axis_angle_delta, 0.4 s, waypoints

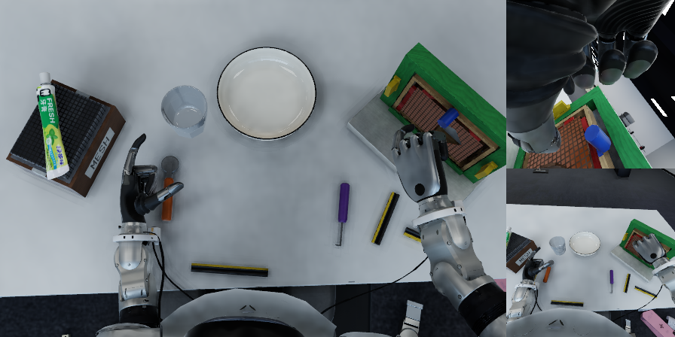R 314 -255 165, 64 -37 -67, -70 -64 -32, 47, tips 3 -63 139, 2 -124 137, 13 -74 87, 27 -78 83, 40 -81 75. L 286 148 91, 59 -76 26, 80 60 -5, 85, tips -15 44 135, -17 150 126, 5 79 82, 19 82 79, 34 82 75. Camera 61 -6 947, 25 1 -97, 4 -100 0

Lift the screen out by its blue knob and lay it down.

right position: 2.1 -1.6 0.9; rotation: -0.94 0.32 0.08 21.3; gripper: 4.0; thumb: 0.1 -0.2 -0.1; index: 0.1 0.2 0.0
left position: 0.0 0.0 0.0
